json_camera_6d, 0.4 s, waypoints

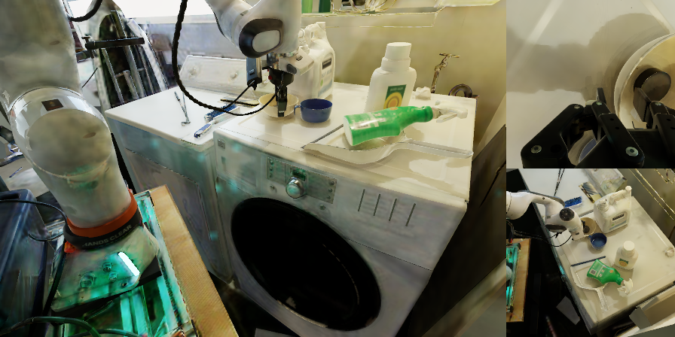R 92 -200 828, 6 60 80, 0 -80 60, 37. Camera 441, -7 -82 -57
{"arm": {"position": [0.092, -0.200, 0.828], "rotation": [-0.998, 0.039, 0.045, -0.004, -0.801, 0.599], "gripper": 0.037}}

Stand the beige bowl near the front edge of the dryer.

{"arm": {"position": [0.094, -0.199, 0.831], "rotation": [-0.998, 0.048, 0.038, -0.017, -0.805, 0.593], "gripper": 0.000}}
